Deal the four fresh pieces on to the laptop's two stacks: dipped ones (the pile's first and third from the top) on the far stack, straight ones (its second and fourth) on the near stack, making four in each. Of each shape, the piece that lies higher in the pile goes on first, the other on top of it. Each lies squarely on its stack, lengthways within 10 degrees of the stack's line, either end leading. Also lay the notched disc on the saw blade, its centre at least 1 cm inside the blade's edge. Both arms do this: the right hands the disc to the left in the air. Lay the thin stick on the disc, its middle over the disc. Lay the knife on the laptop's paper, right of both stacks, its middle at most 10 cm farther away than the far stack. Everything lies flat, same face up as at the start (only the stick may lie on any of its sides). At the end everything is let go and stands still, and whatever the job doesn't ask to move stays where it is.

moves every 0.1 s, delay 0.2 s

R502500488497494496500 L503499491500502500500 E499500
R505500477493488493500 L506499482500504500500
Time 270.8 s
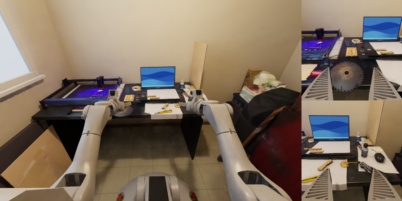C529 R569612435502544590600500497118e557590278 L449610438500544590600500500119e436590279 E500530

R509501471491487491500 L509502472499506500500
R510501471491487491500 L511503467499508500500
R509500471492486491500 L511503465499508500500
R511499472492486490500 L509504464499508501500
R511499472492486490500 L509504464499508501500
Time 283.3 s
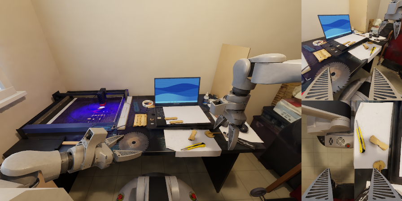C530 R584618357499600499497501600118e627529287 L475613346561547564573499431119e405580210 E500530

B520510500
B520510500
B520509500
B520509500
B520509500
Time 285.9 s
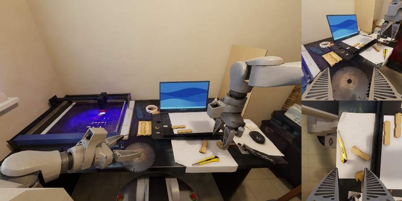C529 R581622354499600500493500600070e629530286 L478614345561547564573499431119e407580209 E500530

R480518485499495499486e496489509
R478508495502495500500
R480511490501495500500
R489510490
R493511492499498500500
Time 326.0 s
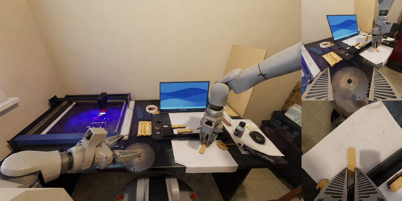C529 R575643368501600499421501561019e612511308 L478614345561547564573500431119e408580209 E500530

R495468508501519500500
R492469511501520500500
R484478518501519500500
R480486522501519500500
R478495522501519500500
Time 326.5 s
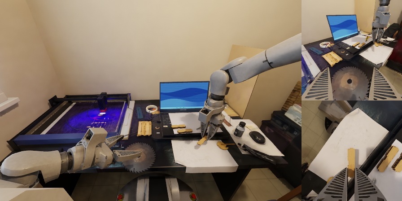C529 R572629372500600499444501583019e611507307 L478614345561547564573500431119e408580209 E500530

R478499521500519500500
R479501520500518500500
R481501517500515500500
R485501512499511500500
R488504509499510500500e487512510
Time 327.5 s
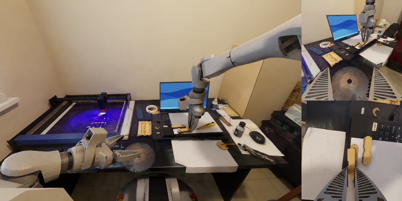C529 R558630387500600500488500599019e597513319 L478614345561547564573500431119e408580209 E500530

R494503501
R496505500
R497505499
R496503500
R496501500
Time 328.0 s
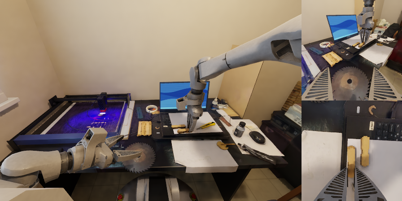C529 R557633387501600500491500600019e595515320 L478614345561547564573500431119e408580209 E500530

R496499500
R496499499
R496499499
R497499500
R498499500
hold
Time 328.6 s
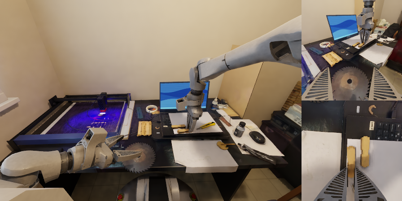C529 R557633387501600500492500600019e594516320 L478614345561547564573500431119e408580209 E500530

hold
hold
hold
R500500500500500500514
R500499500500500500511
R500493500500500500506
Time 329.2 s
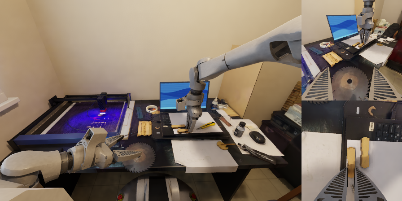C529 R556633387500600500492500600022e595515320 L478614345561547564573500431119e408580209 E500530

R500487500
R514486496
R527489491
R526494493
R526497495
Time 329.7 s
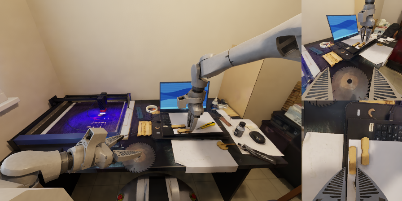C529 R561629385500600499492501600028e598513318 L478614345561547564573500431119e408580209 E500530

R533499492500500500500
R538499489
R524499493
R524499494
R532500491
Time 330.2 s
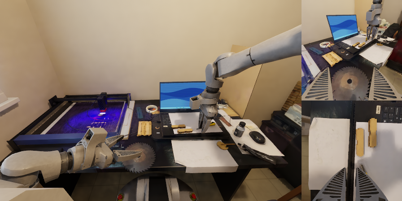C529 R573628381499600499493501600028e608510311 L478614345561547564573500431119e408580209 E500530

R537500488501501499500
R523499493e515503486
R523499494e514504486
R531501490
R537501487
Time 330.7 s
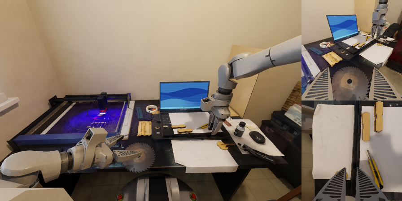C529 R586628377499600500494500600028e616510304 L478614345561547564573500431119e408580209 E500530

R523499493
R522501493500500500500
R531503489
R534504488
R523502493500501500500
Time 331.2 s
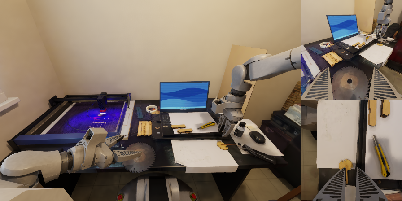C529 R601629372499600499494501600028e621511297 L478614345561547564573500431119e408580209 E500530

R513509497
R509516498
R507518496
R506516496
R506513497
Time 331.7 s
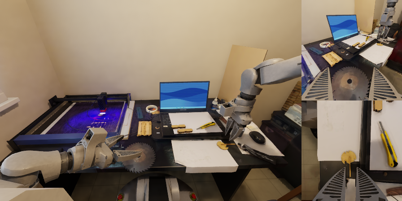C529 R607633370499600499496501600028e624513294 L478614345561547564573500431119e408580209 E500530

R506511497
R505509498
R505508498
R504508499
R504508499
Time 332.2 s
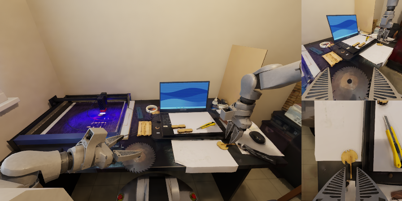C529 R608637369499600499496501600028e624515294 L478614345561547564573500431119e408580209 E500530

R504507499
R503504499
R502502500
R502502500
R502502500
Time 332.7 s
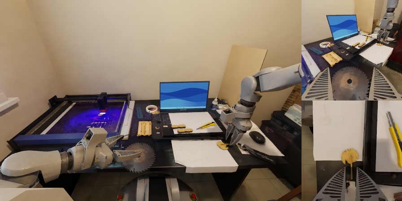C529 R609640369499600499496501600028e624516294 L478614345561547564573500431119e408580209 E500530

hold
hold
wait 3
R501504499500500500486
R500507499500499500486
R500507499500498500494
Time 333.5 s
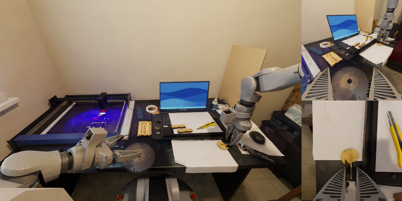C529 R609640369499600499495501600020e624517295 L478614345561547564573500431119e408580209 E500530

R500507499
R500507499500499500500
R500506499500498500500
R500505500
R500503500
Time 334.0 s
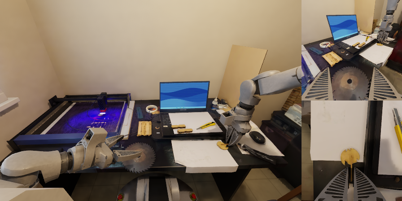C529 R609644369499600500492500600013e624518295 L478614345561547564573500431119e408580209 E500530

hold
hold
hold
R500500501500500500486
R500500500500500500486
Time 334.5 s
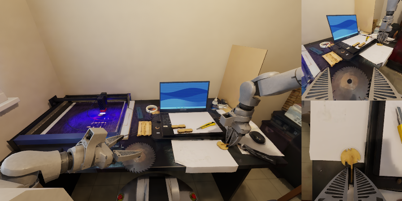C529 R609644369499600499492501600013e624518295 L478614345561547564573500431119e408580209 E500530

hold
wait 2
R500493500
R500486500
R490485497500506499497
R479488493500512499497
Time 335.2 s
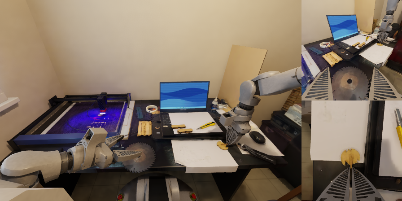C529 R609642369499600499491500600003e624517295 L478614345561547564573500431119e408580209 E500530

R470493491500514500498
R466496492500515500497
R476498493500510500497
R477500491499510500498
R469500490499514500498
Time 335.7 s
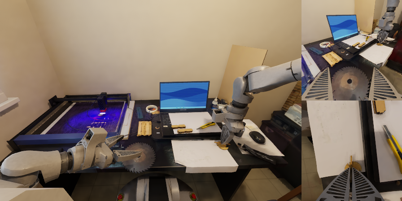C529 R596639365500600500513500599003e623515296 L478614345561547564573500431119e408580209 E500530

R477501491499510499497
R478503489499509499497e496509507
R473502490500512500498e495512508
R479505485498511500498
R484507488498509500498
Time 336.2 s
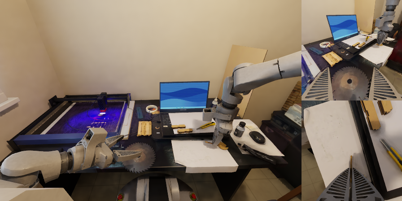C529 R582638363499600501533499594003e620516300 L478614345561547564573500431119e407580209 E500530

R485508492499507500498
R488508491499506499498
R490507492499505500498
R492506493499504500498
R493504495499504500498
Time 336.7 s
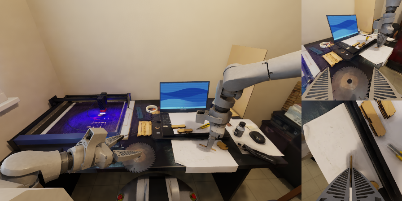C529 R575641360499600501545500589003e617520303 L478614345561547564573500431119e407580209 E500530

R495503496499503500498
R498505497
R499506497e497496504
R498507498e496495504
R499503501
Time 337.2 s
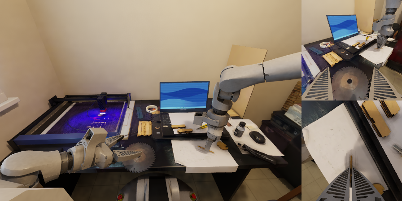C529 R573643358499600500548501588003e616522305 L478614345561547564573500431119e407580209 E500530

hold
hold
hold
hold
hold
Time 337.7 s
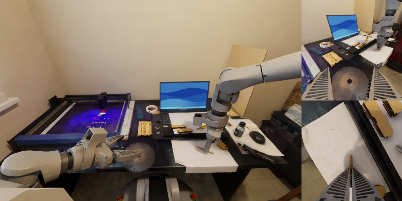C529 R573644358499600500548500588003e616521305 L478614345561547564573500431119e407580209 E500530

hold
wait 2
R500500500500500500540
R500499500500500500540
R500493500500500500540
R500487500500500500520
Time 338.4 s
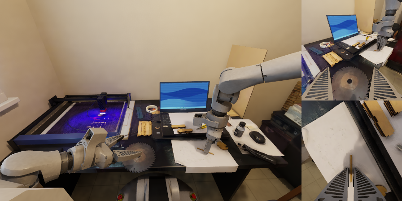C529 R573644358499600500548500588036e616521305 L478614345561547564573500431119e407580209 E500530

R510487502499507500510
R519490505499513500500
R526493511501516500500
R527496511501517500500e504497496
R528499510500517500500e502497498
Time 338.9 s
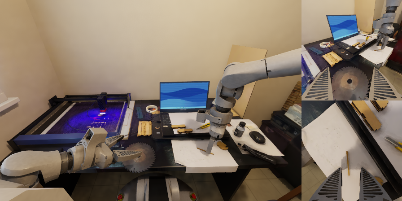C529 R579639360499600500560501580054e617519304 L478614345561547564573500431119e407580209 E500530

R528498514501516499500
R517499508500509499500
R515500503499508500500
R514500505500509500500
R515500505500510500500
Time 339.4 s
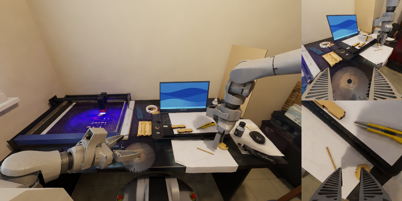C529 R590639364499600499577501563054e618519303 L478614345561547564573500431119e407580209 E500530

R510500503500506500500e499494500
R508502502500505500500e499493501
R506500507501505500500
R507502505501505500500
R506504502500504500500
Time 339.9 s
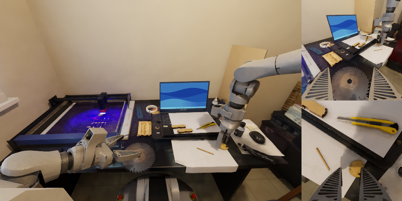C529 R595639366499600500585501553054e618519303 L478614345561547564573500431119e407580209 E500530

R505504501500504500500
R504503501500504500500
R504503501500504501500e498496502
R503502502e497494502
R500498505
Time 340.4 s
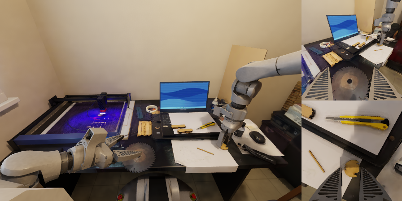C529 R599642366499600499589501546054e618519303 L478614345561547564573500431119e408580209 E500530

R498498502
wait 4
R499503499
R499505499
R500507499499501499500
R500508498
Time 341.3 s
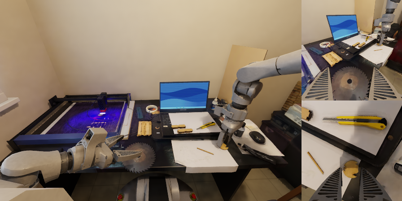C529 R599642368499600500589501546054e617518303 L478614345561547564573500431119e408580209 E500530

R500507499
R499504500
R499502501
hold
hold
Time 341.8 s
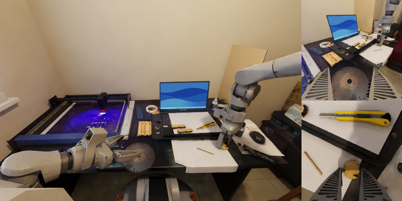C529 R599644367500600499589501545054e617520304 L478614345561547564573500431119e408580209 E500530

hold
R499500501501500500483 L500500500500500500460
R499500501501500500483 L500500500500500500460
R502500502501500500491 L500500500500500500477
R503499503501500500494
R502499502500500499494
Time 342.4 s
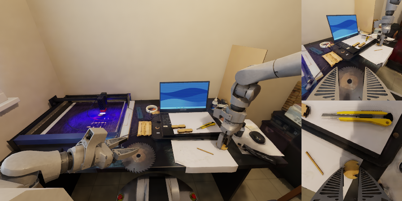C529 R598644367499600500589501545044e617519304 L478614345561547564573500431074e408580209 E500530

R503499501500500499494
R502493500500500499504 L514502503
R501487499 L528505505
R499478500500498500500 L532504508
R497471501500497500500 L532504509
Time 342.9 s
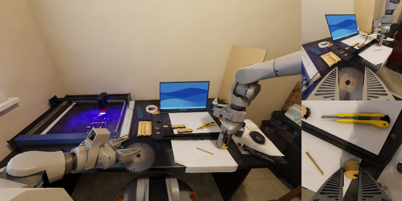C529 R598642367500600500589501545044e617518304 L484615345561547563572499431074e408582212 E500530

R499473502500497500500 L527503508
R488478504500496499500 L526502508
R477480505500495499500 L529503508
R470481506501495500500e487481510 L528503508
R469487506501495500500e485483511 L527503509
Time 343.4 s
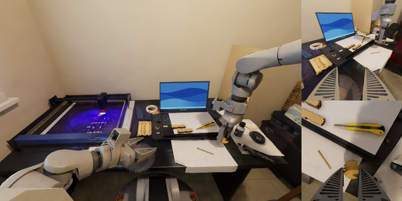C529 R592630368499600499587501550044e615512304 L500618348561547563572499431074e411589221 E500530

R467490510501495499500 L528504509
R466493508500495499500 L527504509
R465495506500495499500 L528504509
R465496505500495500500 L529504509
R466496505500495500500 L528503509
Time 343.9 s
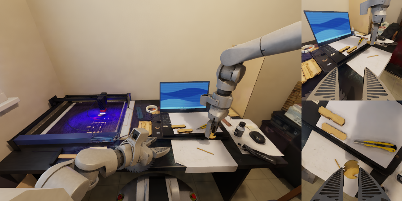C529 R575626371499600500583501556044e607507311 L516621351561547563572499431074e418595231 E500530

R466496504500495500500e476490513 L528504510
R464496504500495499500e474489513 L529504510
R465494507501495499500 L528504509
R465495500501495500500 L515501506
R466497491500495500500 L503500504
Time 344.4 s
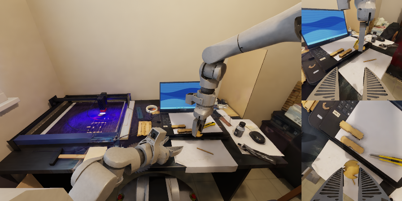C529 R558623373499600500578501563044e597504316 L532623355561547563572499431074e425600239 E500530

R469497490500495500500 L499500502
R480497495500497500500
R485498493500498500500e490488501
R485498490501498500500e492487499
R487497491501497499500
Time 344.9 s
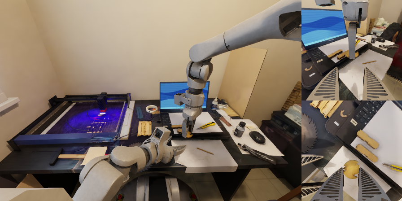C529 R545623368499600499574502567044e591502319 L533623355561547564572499431074e428601241 E500530

R491498493
R492499494500498500500
R493499495
R493499497
R493498497
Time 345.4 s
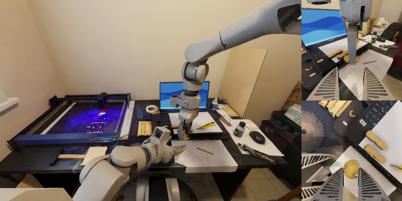C529 R541623364500600499572501569044e588498319 L532623356561547564573499431074e428601241 E500530

R493498497501498500500e496492499
R493498497e496492499
R496499497
hold
hold
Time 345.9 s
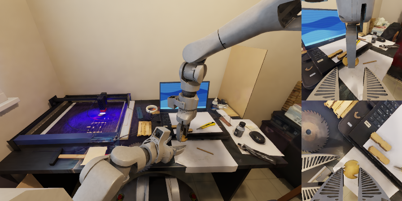C529 R538622362499600500571501570044e587496318 L532623356561547564573499431074e428601242 E500530

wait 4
L505500507
L510500512
L510500513
L508499511
L506499509499501500500
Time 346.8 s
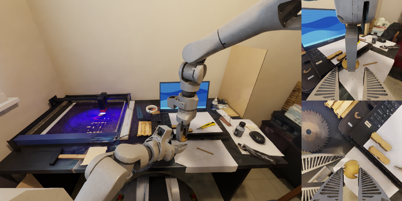C529 R538622362500600500571500570044e587496318 L536623359561547564572499431074e430601245 E500530

L505500508
L506500506
L506500504
L506500504
L506500504
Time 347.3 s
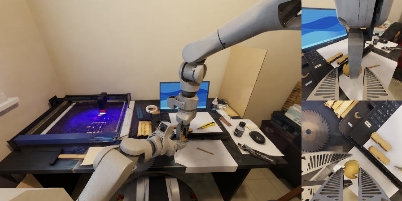C529 R538622362500600500571500570044e587496318 L538623363561548563572499431074e432602250 E500530

L504500502
hold
hold
hold
hold
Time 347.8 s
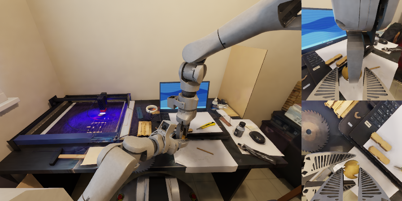C529 R538622362500600500571500570044e587496318 L539623364561548563572499431074e434602252 E500530

hold
L500500500500500500475
L500500500500500500475
L500500500500500500491
L500500500500500500493
L500500500500500500493
L500500500500500500493
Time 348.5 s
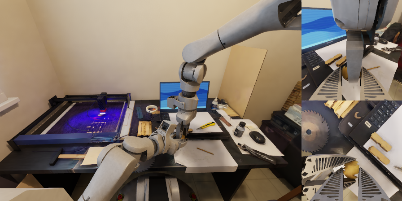C529 R538622362500600500571500570044e587496318 L539623364561548563572499431056e434602252 E500530

R500500500500500500514
R500500500500500500510
R500500500500500500506
hold
hold
hold
